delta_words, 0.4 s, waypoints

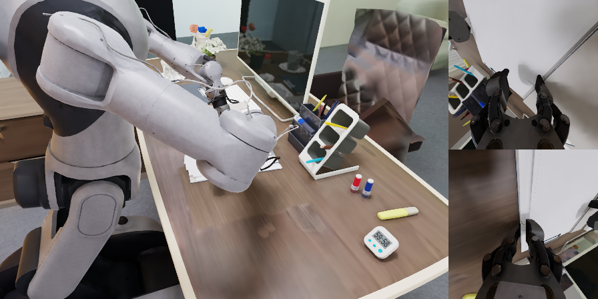R 55 657 774, -10 91 40, -22 -41 88, 10. L 16 645 976, 32 81 -50, -44 59 68, 50. Camera 675, -1 59 81, 100 1 0

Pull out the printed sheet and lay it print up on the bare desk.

R right 12 down 3 near 47 tipnear 1 close 10 L left 3 down 6 away 2 tipaway 1 ccw 1 tipleft 1 open 1
